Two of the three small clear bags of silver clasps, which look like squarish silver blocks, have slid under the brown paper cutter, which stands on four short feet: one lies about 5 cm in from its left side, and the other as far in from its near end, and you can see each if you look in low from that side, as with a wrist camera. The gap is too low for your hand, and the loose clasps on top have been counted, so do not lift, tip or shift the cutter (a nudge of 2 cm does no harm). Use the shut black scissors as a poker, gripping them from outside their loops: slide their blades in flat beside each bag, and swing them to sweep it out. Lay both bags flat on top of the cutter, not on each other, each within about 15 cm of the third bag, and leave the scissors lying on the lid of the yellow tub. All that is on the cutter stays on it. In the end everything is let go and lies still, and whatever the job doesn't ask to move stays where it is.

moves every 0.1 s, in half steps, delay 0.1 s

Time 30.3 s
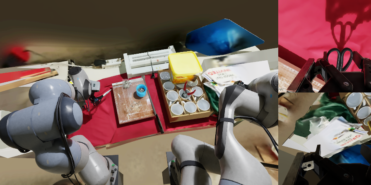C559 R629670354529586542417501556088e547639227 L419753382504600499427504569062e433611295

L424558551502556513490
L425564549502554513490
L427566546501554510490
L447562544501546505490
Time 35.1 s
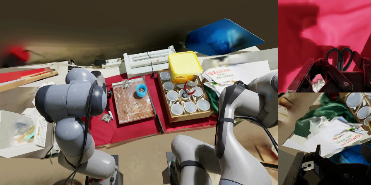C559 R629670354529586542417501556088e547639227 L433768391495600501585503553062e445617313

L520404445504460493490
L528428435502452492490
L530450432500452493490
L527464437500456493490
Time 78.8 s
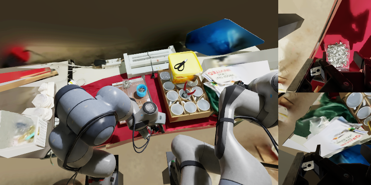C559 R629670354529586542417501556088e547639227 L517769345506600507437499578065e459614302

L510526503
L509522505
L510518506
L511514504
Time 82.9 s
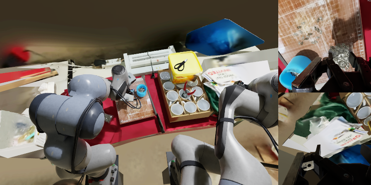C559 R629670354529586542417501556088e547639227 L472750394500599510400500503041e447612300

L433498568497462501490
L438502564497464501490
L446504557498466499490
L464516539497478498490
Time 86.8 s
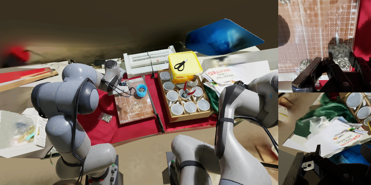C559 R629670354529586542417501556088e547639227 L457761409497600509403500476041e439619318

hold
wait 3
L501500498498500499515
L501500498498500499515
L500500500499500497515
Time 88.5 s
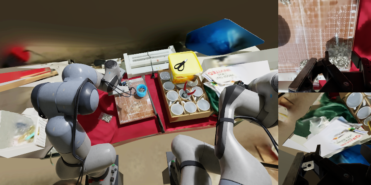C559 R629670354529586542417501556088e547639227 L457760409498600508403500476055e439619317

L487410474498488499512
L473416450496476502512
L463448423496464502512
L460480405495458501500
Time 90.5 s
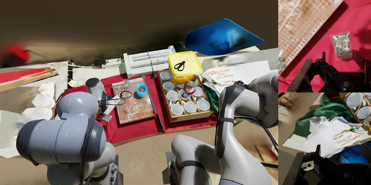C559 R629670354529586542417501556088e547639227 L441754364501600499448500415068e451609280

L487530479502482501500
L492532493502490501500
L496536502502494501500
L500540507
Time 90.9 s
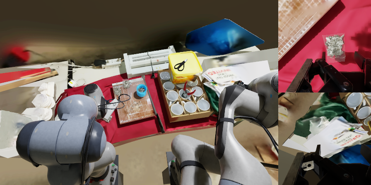C559 R629670354529586542417501556088e547639227 L439758360500600501455501411068e451609280

L506542510
L507540511
L507538511
L506534510
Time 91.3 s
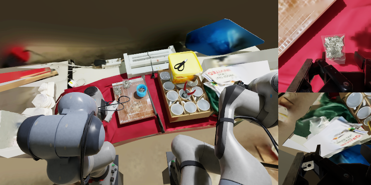C559 R629670354529586542417501556088e547639227 L439762359500600502456501410068e449609284

L505532512
L505530512
L506524513
L506520513
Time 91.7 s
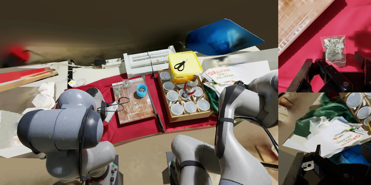C559 R629670354529586542417501556088e547639227 L438765359500600501456501410068e448610289

L508514514
L507512516
L507510516
L507510516
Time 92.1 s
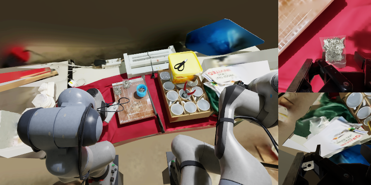C559 R629670354529586542417501556088e547639227 L438766359500600501456501410068e447610290

L508510514
L506508513
L504506509
L501502505
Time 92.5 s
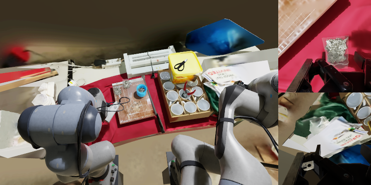C559 R629670354529586542417501556088e547639227 L439767360500600500456500410068e446610292

hold
hold
L498496496
L498496496
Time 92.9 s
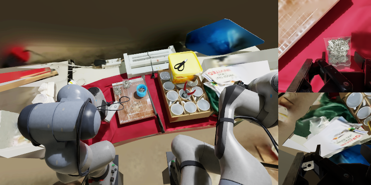C559 R629670354529586542417501556088e547639227 L440768361501600500456500410068e445610294

L498496496
L498496496
L498496496
L498496496
L498496496
L498504496499494502500
L499510495499490502500
L497516494499486502500
L500520493500486500500
L501526494501490498500
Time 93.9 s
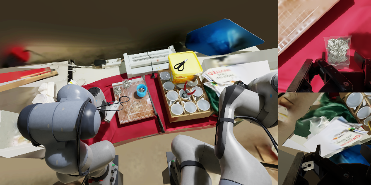C559 R629670354529586542417501556088e547639227 L439768361499600500460500408068e445610295

L505532496499494497500
L506530497
L508526498
L509520501
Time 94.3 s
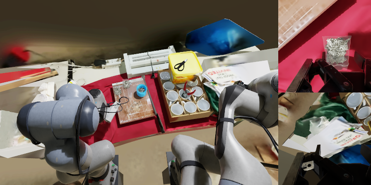C559 R629670354529586542417501556088e547639227 L438770360498600501463500407068e443611297

L508516502
L507512504
L505510503499498497460
L504508505499500497460
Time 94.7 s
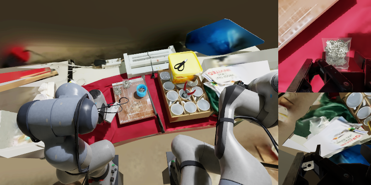C559 R629670354529586542417501556088e547639227 L439772359499600500463500407067e442611298

L504506505499500497460
L502502504499500497460
L502502501498500499460
L502502501498500499460
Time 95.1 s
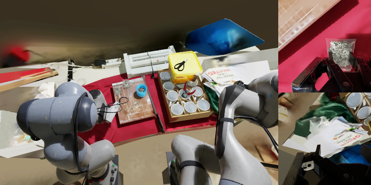C559 R629670354529586542417501556088e547639227 L439772360500600500464500407041e441612299

L502502501498500499460
hold
hold
hold
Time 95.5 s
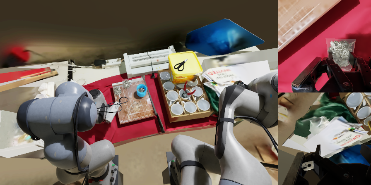C559 R629670354529586542417501556088e547639227 L439772360500600500464500407041e442612299

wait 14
L502458497
L501414498
L507380504
L507352511506502506490
L525366528508490509490
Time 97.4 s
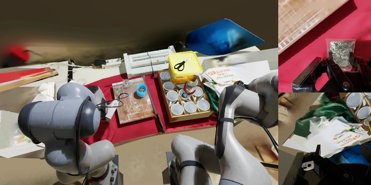C559 R629670354529586542417501556088e547639227 L441766361504600496465497406041e445611294

L543394541509480508490
L549430540508476507490
L561460547503472502490
L565476551502468501490
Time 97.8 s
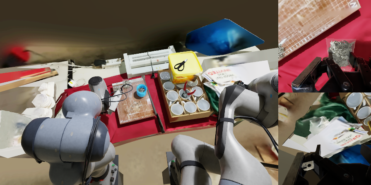C559 R629670354529586542417501556088e547639227 L447752369500600500474500403041e453610282

L567482559500468500490
L568488567500468500490
L565490572498468499490
L562492573498468499490
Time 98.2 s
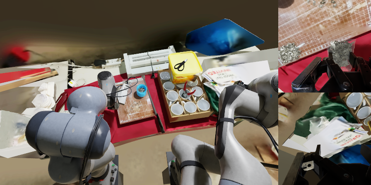C559 R629670354529586542417501556088e547639227 L457751376500600501488501401041e453610286

L562492573498466499490
L562492573497466501490
L563492571497468501490
L565496572497466501490
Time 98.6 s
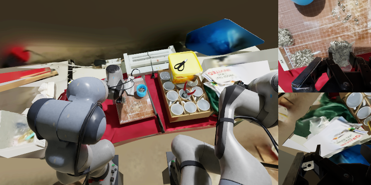C559 R629670354529586542417501556088e547639227 L467750387500600501505501400041e449611296

L561500570497468501490
L555504561497470501490
L539518541497480501490
L524528523499490502490
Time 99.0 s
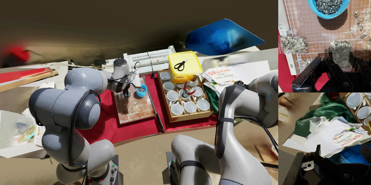C559 R629670354529586542417501556088e547639227 L476751397501600501521500402041e443614308

L510532510498496503490
L504528505
L503520506
L503514506504500505490
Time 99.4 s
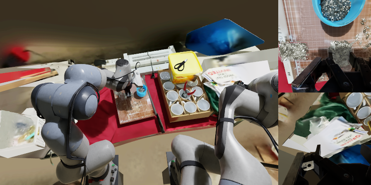C559 R629670354529586542417501556088e547639227 L478757398502600498524498403041e439618315

L502510508504500505490
L502508508503500506490
L502508508503500506490
L503506506503500506490
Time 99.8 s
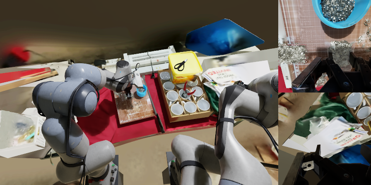C559 R629670354529586542417501556088e547639227 L478760399502600498524497403041e438619318

L503502506504500505490
L501496505504500505490
L499492506506502506490
L498492503506502506490
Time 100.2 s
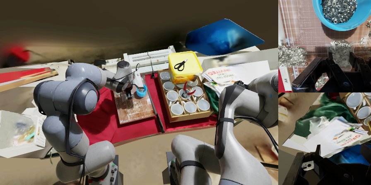C559 R629670354529586542417501556088e547639227 L479761399503600498525497403041e438620320

L498492503504502505490
L499492502504500505490
L498492499
L497492498
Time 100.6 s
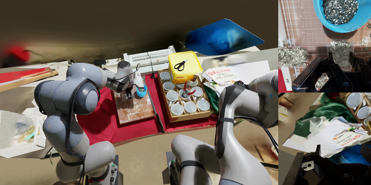C559 R629670354529586542417501556088e547639227 L479761400502600499524499403041e438620320

L495492497
L492492498
L490492497
L491492495
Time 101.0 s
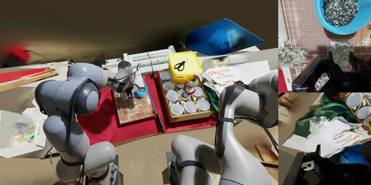C559 R629670354529586542417501556088e547639227 L479761400501600500524500403041e439620319

L494496494
L496498491
L498500492
L499502495
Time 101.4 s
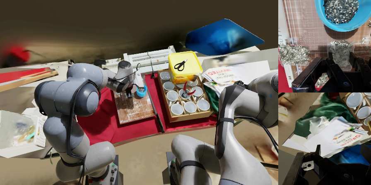C559 R629670354529586542417501556088e547639227 L478760400500600500524500403041e439619318

hold
hold
hold
hold
L502500501498500499515
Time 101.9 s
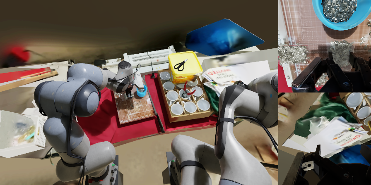C559 R629670354529586542417501556088e547639227 L478760399500600500524500403041e440619318

L502500501498500499515
L502500501498500499515
L502500501498500499511
hold
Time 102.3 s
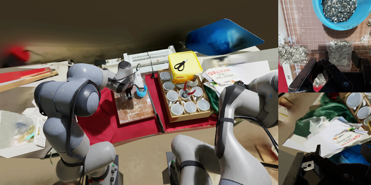C559 R629670354529586542417501556088e547639227 L478760399500600500524500403056e440619318

hold
hold
hold
hold
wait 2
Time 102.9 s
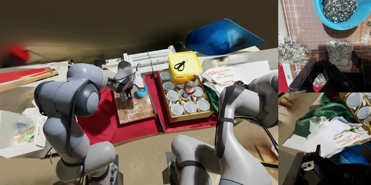C559 R629670354529586542417501556088e547639227 L478760399500600500524500403055e440619318

L503462499
L503422499
L490388494
L472366489504502505500
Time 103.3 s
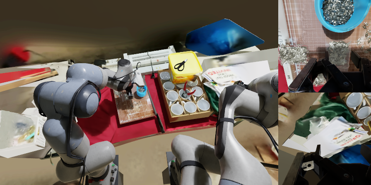C559 R629670354529586542417501556088e547639227 L480756399503600498525497403055e441618315

L454360476505504507500
L442362464507502508500
L436368459507502508500
L432374454507502508500
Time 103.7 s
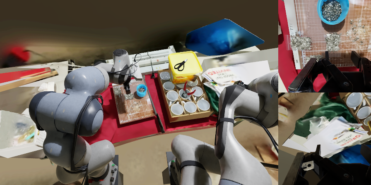C559 R629670354529586542417501556088e547639227 L477736398503600497525496403055e447612300

L442414464505502507500
L457452475506500506500
L473486487504500505500
L482504492
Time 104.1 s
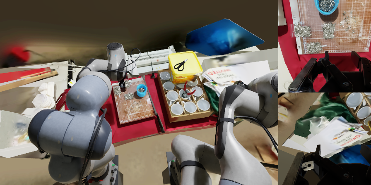C559 R629670354529586542417501556088e547639227 L471722393500600499524499403055e455610285

L486508496
L487506499
L490504501
L494502503
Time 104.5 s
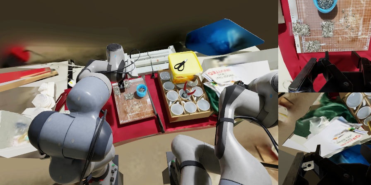C559 R629670354529586542417501556088e547639227 L470723392500600498524498403055e455610284

L498500503
hold
hold
hold
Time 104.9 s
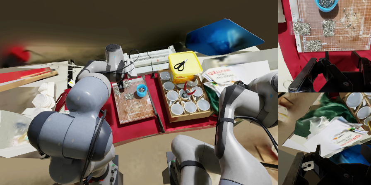C559 R629670354529586542417501556088e547639227 L469723393500600499524499403055e455610284

hold
hold
L496498500
L496498500
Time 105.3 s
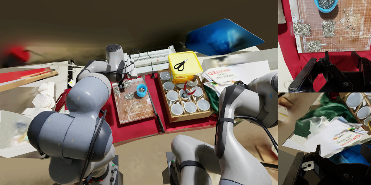C559 R629670354529586542417501556088e547639227 L470723393500600499524499403055e455610284

hold
hold
hold
hold
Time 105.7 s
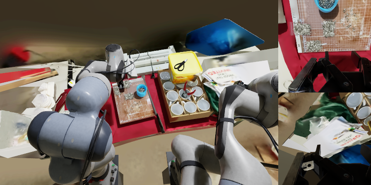C559 R629670354529586542417501556088e547639227 L469723393500600499524499403055e455610284

hold
hold
hold
hold
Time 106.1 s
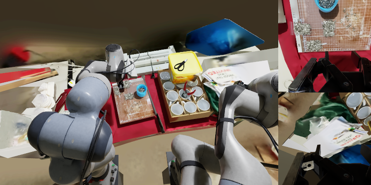C559 R629670354529586542417501556088e547639227 L469723393500600500524500403055e455610283

hold
hold
hold
hold
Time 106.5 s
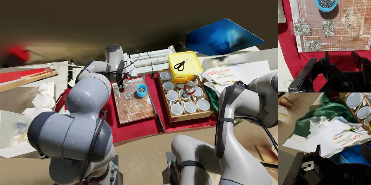C559 R629670354529586542417501556088e547639227 L469723393500600500524500403055e455610283

done
